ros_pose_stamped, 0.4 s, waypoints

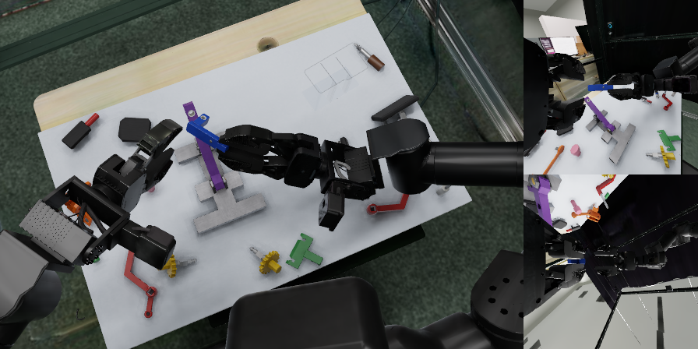R 419 -24 221, 49 84 25, 30 -43 85, 12. L 449 59 250, 48 -70 -54, -28 46 -84, 43. Camera 131 40 1046, 25 -12 -96, -39 -92 1
right_pose: {position: {x: 0.4195, y: -0.0237, z: 0.2208}, orientation: {x: 0.300, y: 0.536, z: 0.789, w: 0.011}}
right_gripper: {position: 0.0120}
left_pose: {position: {x: 0.4486, y: 0.0589, z: 0.2498}, orientation: {x: -0.247, y: 0.841, z: -0.459, w: 0.148}}
left_gripper: {position: 0.0427}

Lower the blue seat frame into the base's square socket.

right_pose: {position: {x: 0.4196, y: -0.0238, z: 0.2207}, orientation: {x: 0.300, y: 0.536, z: 0.789, w: 0.011}}
right_gripper: {position: 0.0000}
left_pose: {position: {x: 0.4464, y: 0.0544, z: 0.2491}, orientation: {x: -0.260, y: 0.836, z: -0.463, w: 0.141}}
left_gripper: {position: 0.0436}
